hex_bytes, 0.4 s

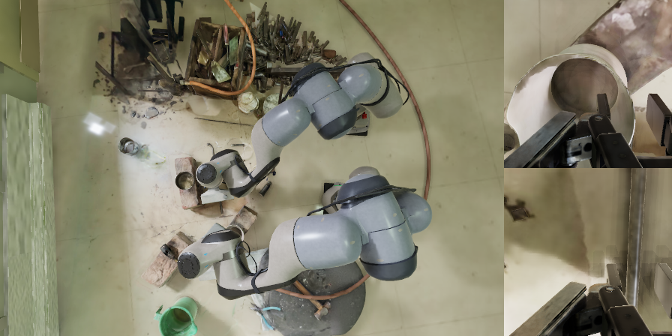R -172 1121 76, -5 100 -1, -98 -5 -17, 32. L -114 968 -169, 15 99 2, -97 16 -19, 34. Camera 1141, 0 99 12, 100 0 0

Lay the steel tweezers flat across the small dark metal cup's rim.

8068027FF800800800A1B8007F98008008008009E2
